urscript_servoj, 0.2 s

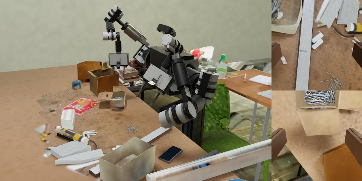R joints 42 72 -16 -107 128 79 12, 289 -248 208, -1 0 -100, 92 -39 -1, 63. L joints -12 49 -51 -115 91 -128 74, 374 476 303, 56 -1 -83, 52 -77 36, 74. Camera 857 1677 822, -32 -88 -34, -94 34 0
servoj([0.7297, 1.2613, -0.2857, -1.8652, 2.2404, 1.3730, 0.2158]) # right
rq_move(39) # right
servoj([-0.2103, 0.8555, -0.8838, -2.0151, 1.5876, -2.2370, 1.2922]) # left
rq_move(0) # left

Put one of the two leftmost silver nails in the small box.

servoj([0.7674, 1.1310, -0.2965, -1.9031, 2.2503, 1.4357, 0.1504]) # right
rq_move(0) # right
